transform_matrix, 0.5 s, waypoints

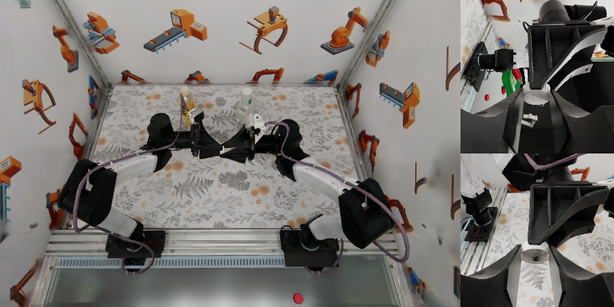R 229 -7 261, -1 100 4, 100 1 -2, 31. L 237 9 252, 0 -100 1, 0 1 100, 31. Camera -168 -19 944, 49 -1 -87, -1 -100 1
right matrix: 0.016 1.000 -0.010 0.229 -0.044 0.011 0.999 -0.007 0.999 -0.016 0.044 0.261; gripper: 0.031
left matrix: 1.000 0.004 -0.001 0.237 -0.001 0.014 -1.000 0.009 -0.004 1.000 0.014 0.252; gripper: 0.031

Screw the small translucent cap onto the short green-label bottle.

right matrix: 0.010 1.000 -0.003 0.229 -0.050 0.004 0.999 -0.007 0.999 -0.010 0.050 0.262; gripper: 0.053
left matrix: 1.000 0.022 -0.001 0.238 -0.001 0.001 -1.000 0.009 -0.022 1.000 0.001 0.246; gripper: 0.023
